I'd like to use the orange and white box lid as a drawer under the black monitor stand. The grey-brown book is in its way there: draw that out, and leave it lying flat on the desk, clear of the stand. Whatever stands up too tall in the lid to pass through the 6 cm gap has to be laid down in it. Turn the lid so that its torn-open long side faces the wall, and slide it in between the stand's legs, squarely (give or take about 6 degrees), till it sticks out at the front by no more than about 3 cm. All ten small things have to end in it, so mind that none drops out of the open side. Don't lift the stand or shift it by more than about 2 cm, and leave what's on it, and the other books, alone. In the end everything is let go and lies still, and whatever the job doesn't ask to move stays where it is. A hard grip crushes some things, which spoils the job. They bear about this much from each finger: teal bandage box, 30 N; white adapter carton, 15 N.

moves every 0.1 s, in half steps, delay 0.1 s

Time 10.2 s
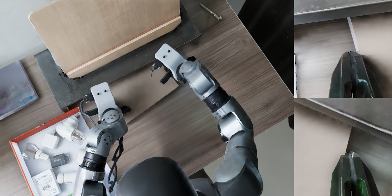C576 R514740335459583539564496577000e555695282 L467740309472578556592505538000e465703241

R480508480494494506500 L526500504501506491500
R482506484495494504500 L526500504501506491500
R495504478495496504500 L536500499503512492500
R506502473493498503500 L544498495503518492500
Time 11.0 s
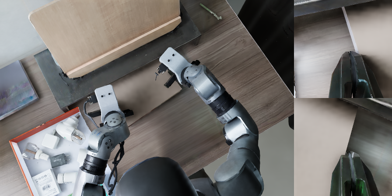C576 R518740331460583538565496576000e559696279 L471740307476577559595506531000e464704239

R512502474495500504500 L557500489502522489500
R516502472495500504500 L561500487502526489500
R518502471495500504500 L562502485501526491500
R518502471495502504500 L565502484499526490500
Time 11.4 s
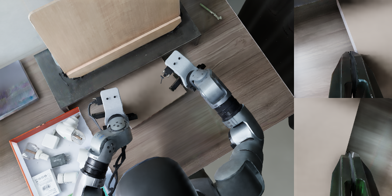C576 R522740329461583539567496575000e563697277 L475739305480576562597506523000e464704238

R517502473495502504500 L562502485499524490500
R516502475494502506500 L563504483499526490500
R517502473494500506500 L565504484500526488500
R519502474495500504500 L567504484500528488500
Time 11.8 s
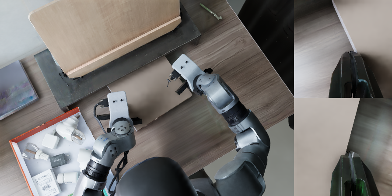C576 R527740326462583540569497572000e566697273 L479739304486576564599507514000e464705237

R520502472495500504500 L566504483499526490500
R519502474495500504500 L567504481499528490500e516510494
R516502475494500506500 L566504483498526489500
R518502479495500504500 L566502485498526489500
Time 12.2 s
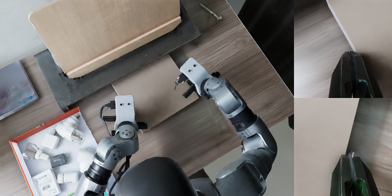C576 R532740324463583541570496571000e570697270 L485739302492576565600507505000e464706236

R520502477495500504500 L568502486499526487500
R523502479495500504500 L569502485500526488500
R523502479494500506500 L571500486500526488500
R523502479494500506500 L571500486500526488500
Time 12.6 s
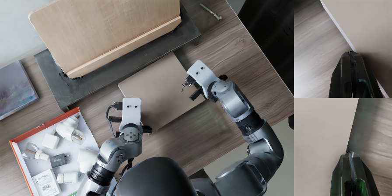C576 R538740322464584541572496569000e573696267 L490739301498576565600507495000e465706236

R523502479495502504500 L570500488499526487500
R522502483497502505500 L569500489499526490500
R525502487497500505500 L569498492499526490500
R525502490495500504500 L571498493500526488500
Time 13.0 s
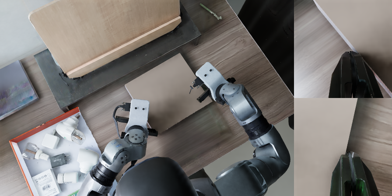C576 R543740321465583543574496568000e576695264 L495740300504576565599507485000e466706237

R525502490495500504500 L570498495499526487500
R526504488494502506500 L570498495499526487500
R524504489495502504500 L567496495499524487500
R524504492495502504500 L565496494500522488500
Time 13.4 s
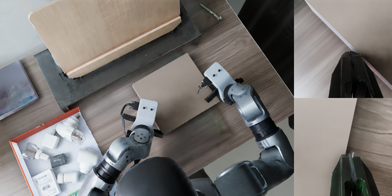C576 R549740321466584543575497566000e579694262 L501740300511576564597507475000e467705240

R526504493495502504500 L566494497500522488500
R529504495495504504500 L570494497500524488500
R532504494495504504500 L569494499500524486500
R530504493495504504500 L567492500501522487500
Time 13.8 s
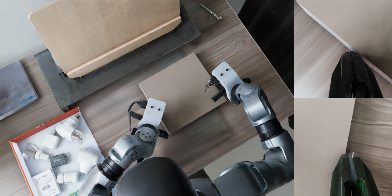C576 R554740321467584544577497564000e581692261 L506741301517576563594507466000e468704242

R528504494495504504500 L564492500501520487500
R528504497495504504500 L564490500501520487500
R532504499496504502500 L567490503500520486500
R534504498496504502500 L569490504500520486500
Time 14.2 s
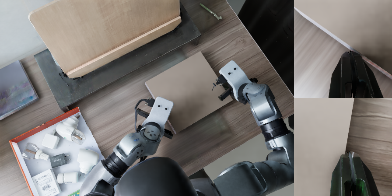C576 R559740322467584544578498562000e582691260 L511741301522576561591507458000e470703244

R536504499496504502500 L569488504501520487500
R536504499496504502500 L569488504501520487500
R537504502497504501500 L569486504502522485500
R524504499 L557486501502516485500
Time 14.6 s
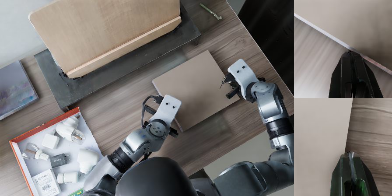C576 R565740323468584545580499560000e583690260 L517742303527577558587506450000e473701247

R524504499497504501500 L556484502502516485500
R529502499 L561484505502516485500
R538502500496506500500 L567484507502520485500
R538502503496506500500 L567482507502520485500
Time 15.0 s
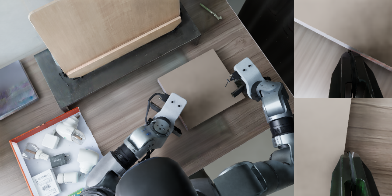C576 R569740324469584545582499558000e583689261 L521742304532577555583505444000e475699250

R537502502 L564482508504520486500
R534502503497504501500 L562484507504518486500e532494509
R537502502 L562484507504518486500e533494507
R536502504498506499500 L561482508503518488500
